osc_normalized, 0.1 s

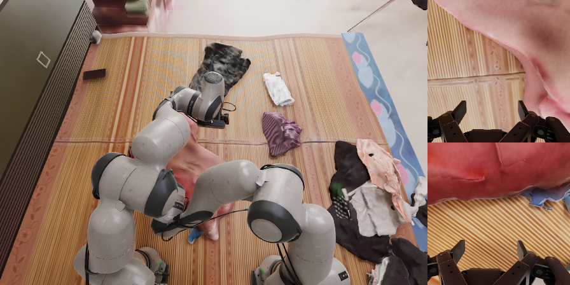R 218 262 76, -6 7 -100, -73 -69 -1, 89. L 638 25 179, 1 -1 -100, 6 100 -1, 89. Camera 75 5 1134, 44 1 -90, 6 -100 2

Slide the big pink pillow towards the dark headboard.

[0.007, 0.009, 0.004, 0.000, 0.000, 0.000, -0.99, 0.014, -0.044, -0.013, 0.003, 0.000, -0.074, -0.99]
